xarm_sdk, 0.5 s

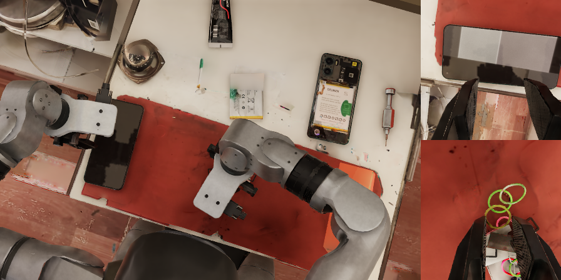R 200 -8 29, -28 5 -96, 24 97 -2, 21. L 215 225 72, 5 -34 -94, -99 -17 1, 40. Camera 101 -11 932, 18 6 -98, 30 -95 0
right.set_servo_cartesian([199.6, -8.1, 28.9, -179.0, -16.4, 166.0])
right.set_gripper_position(216)
left.set_servo_cartesian([214.9, 224.8, 71.8, 179.6, -20.0, -80.2])
left.set_gripper_position(418)

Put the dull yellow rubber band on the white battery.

right.set_servo_cartesian([205.8, -9.5, 44.8, -179.1, -16.1, 166.1])
right.set_gripper_position(129)
left.set_gripper_position(409)
